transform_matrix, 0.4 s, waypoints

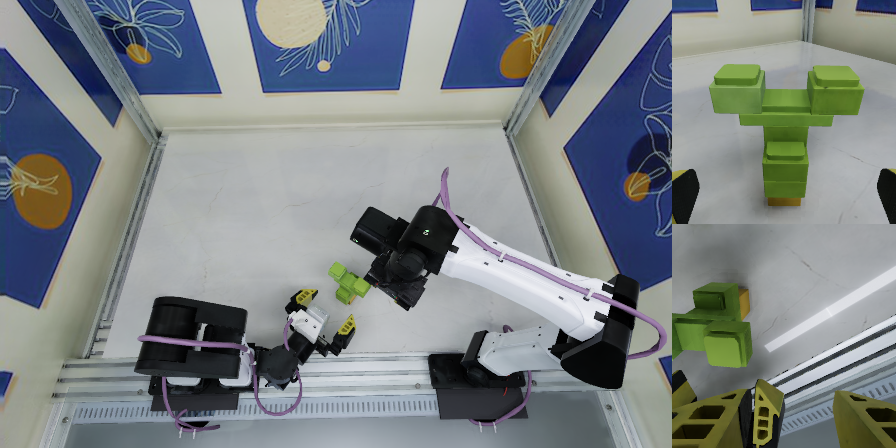R 128 -104 177, 4 11 -99, -60 -79 -11, 43. L 128 7 95, 79 -60 -11, -61 -79 2, 92. Camera -112 -6 851, 51 0 -86, -2 -100 -1
right matrix: 0.796 -0.604 0.037 0.128 -0.604 -0.790 0.108 -0.104 -0.036 -0.108 -0.993 0.177; gripper: 0.043
left matrix: 0.101 -0.607 0.789 0.128 -0.050 -0.795 -0.605 0.007 0.994 0.021 -0.111 0.095; gripper: 0.092

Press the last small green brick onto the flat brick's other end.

right matrix: 0.793 -0.608 0.044 0.128 -0.609 -0.785 0.112 -0.104 -0.033 -0.116 -0.993 0.177; gripper: 0.044
left matrix: 0.094 -0.598 0.796 0.128 -0.084 -0.801 -0.592 0.011 0.992 -0.011 -0.126 0.091; gripper: 0.093
